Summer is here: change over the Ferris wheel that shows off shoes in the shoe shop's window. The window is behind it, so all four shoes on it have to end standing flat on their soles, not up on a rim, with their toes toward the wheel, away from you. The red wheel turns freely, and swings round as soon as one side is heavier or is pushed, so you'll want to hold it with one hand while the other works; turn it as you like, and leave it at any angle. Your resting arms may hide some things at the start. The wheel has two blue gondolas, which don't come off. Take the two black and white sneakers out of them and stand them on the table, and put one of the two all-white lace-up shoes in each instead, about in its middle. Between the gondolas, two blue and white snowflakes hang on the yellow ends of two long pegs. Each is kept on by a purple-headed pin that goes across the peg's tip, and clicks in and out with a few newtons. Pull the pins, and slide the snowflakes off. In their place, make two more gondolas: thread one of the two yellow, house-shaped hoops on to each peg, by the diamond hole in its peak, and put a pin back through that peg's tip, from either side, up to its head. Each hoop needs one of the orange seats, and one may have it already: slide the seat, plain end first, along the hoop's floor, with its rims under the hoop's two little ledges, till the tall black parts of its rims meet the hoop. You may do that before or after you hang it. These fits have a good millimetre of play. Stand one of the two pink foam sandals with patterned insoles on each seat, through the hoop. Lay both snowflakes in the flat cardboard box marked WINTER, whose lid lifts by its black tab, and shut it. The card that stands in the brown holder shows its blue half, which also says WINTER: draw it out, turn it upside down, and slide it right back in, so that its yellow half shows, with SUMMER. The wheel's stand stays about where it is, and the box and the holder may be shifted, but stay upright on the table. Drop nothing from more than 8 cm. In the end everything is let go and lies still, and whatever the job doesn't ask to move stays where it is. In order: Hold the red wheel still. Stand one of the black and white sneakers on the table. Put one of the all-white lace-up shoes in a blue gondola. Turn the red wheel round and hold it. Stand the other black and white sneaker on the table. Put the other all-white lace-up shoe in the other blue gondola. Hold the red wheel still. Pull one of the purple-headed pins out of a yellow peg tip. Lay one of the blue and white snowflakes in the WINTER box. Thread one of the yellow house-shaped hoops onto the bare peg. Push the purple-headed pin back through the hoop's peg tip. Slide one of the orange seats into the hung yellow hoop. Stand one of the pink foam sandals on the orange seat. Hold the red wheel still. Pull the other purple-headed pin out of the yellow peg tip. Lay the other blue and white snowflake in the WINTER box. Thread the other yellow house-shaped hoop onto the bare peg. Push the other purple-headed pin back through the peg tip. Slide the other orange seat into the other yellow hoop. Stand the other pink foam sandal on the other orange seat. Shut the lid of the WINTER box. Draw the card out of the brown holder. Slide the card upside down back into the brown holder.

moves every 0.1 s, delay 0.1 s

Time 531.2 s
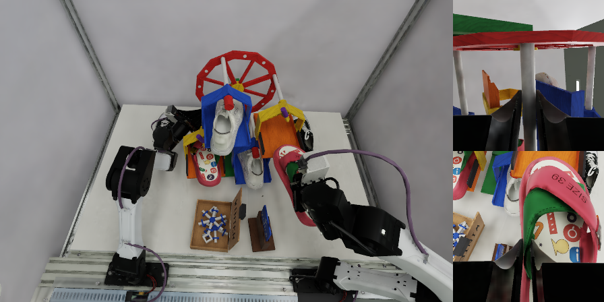C556 R548656330479543588596491527007 L485670412564465569457410494014

R497502507499501500494 L511542500494501506490
R493504514499502501494 L511542499494501506490
R489505521499504501494 L512542499494502506490
R483505525499504502494 L512542499494502506490
R479505526499502503494 L511542500494501506490
R479502527500502504494 L511542500494501506490
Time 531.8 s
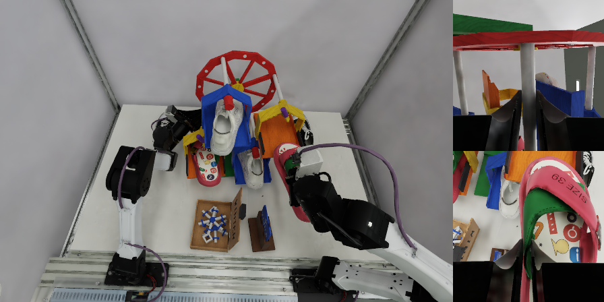C556 R546659336486545588597488522007 L485670412564465569457410494014

R482499529501502505494 L511542500494501506490
R484495531502502506494 L511542500494501506490
R485493534502502506494 L511542500494501506490
R484492536502502506494 L511542500494501506490
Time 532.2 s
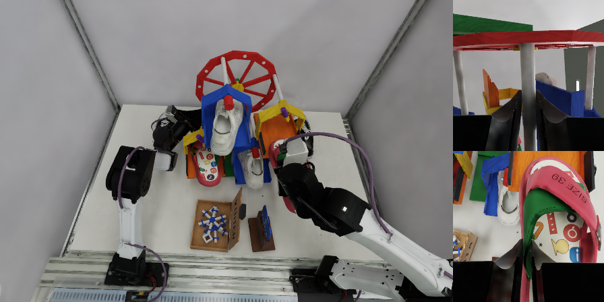C556 R543662345491547588598487517007 L485670412564465569457410494014

R484490537503502506494 L512542499494502506490
R483488537503501507494 L511542499494502506490
R485489538503500506494 L511542500494501506490
R487489539502499506494 L511542500494501506490
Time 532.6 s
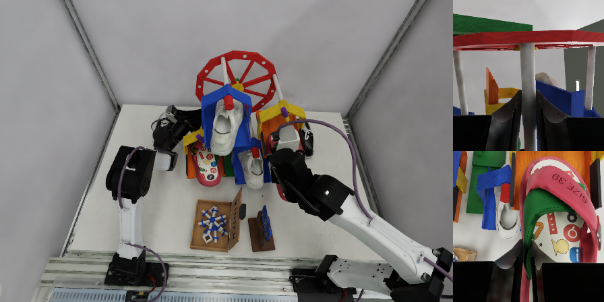C556 R541663355495546588598487512007 L485670412564465569457410494014

R488489540502499505493 L511542500494501506490
R488490540502498505493 L511542500494501506490
R488491540502497505493 L512542500494501506490
R489491538502496505493 L511542500494501506490
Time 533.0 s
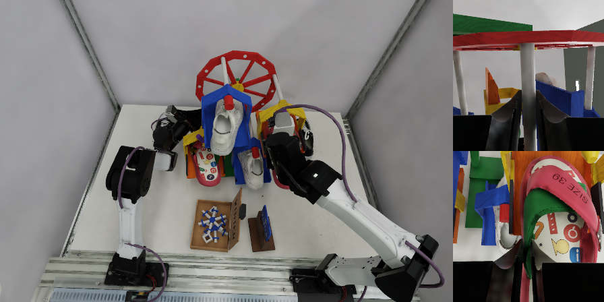C556 R539663366497546589599488509007 L485670412564465569457410494014

R490492530502496505493 L511542500494501506490
R490492526502496505493 L512542500494502506490
R490492522502496505493 L512543500494502506490
R491493522501496504493 L512543500494501506490
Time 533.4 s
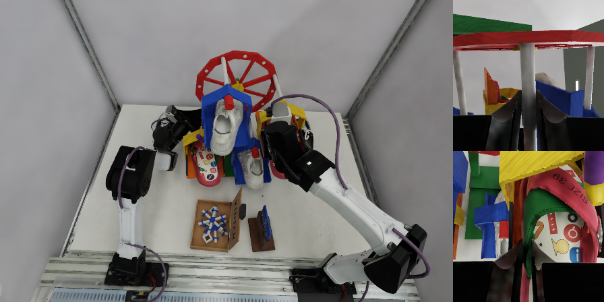C556 R538662373497546589599488510007 L485669412564465569457410494014

R491493520501496504493 L512543500494501506490
R492493518501496504493 L512543500494501506490
R493493514502496504493 L512543500494502506490
R493495514502497504493 L512543500494502506490
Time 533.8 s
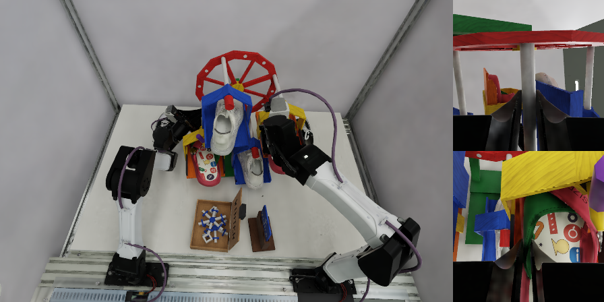C556 R538662377496546589599488510007 L485669412564465569457410494014

R493497514502497504493 L512543500494502506490
R493497515502497504493 L512543500494501506490
R494496513502497505493 L512543500494501506490
R495496511501497504493 L512543500494501506490
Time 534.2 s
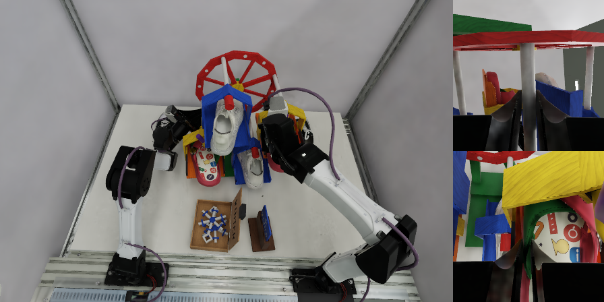C556 R537663379496545589599488510007 L485669412564465569457410494014

R495496509501497504493 L512543500494502507490
R496496508501497504493 L512543500494502507490
R496496508500497504493 L512543500494502507490
R496496507500498504493 L512543500494501506490
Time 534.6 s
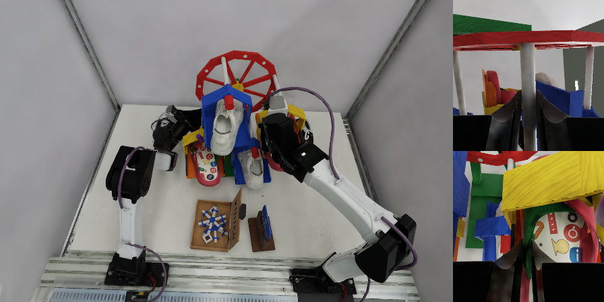C556 R537663380495545589599489511007 L485669412564465569457410494014

R496497506501498503493 L512543500494501506490
R496497503 L512543500494501507490
R497497501 L512543500494502507490
R498497501 L512543500494502507490
